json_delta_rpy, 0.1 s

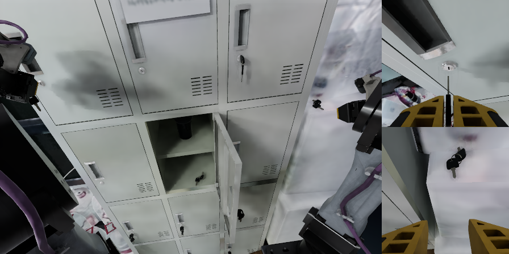R 307 -498 410, 87 1 -49, 2 -100 1, 32. L 330 423 611, 90 19 -39, -1 -89 -45, 4. Camera -140 22 727, 83 -2 -56, -9 -99 -10

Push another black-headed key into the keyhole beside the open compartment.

{"right": {"position": {"x": 8.9, "y": -4.0, "z": -4.2}, "rotation": {"roll": 0.2, "pitch": -0.3, "yaw": 0.4}}, "left": {"position": {"x": 0.9, "y": -0.7, "z": 0.6}, "rotation": {"roll": -1.6, "pitch": -0.7, "yaw": -0.2}, "grip": 0.00}}
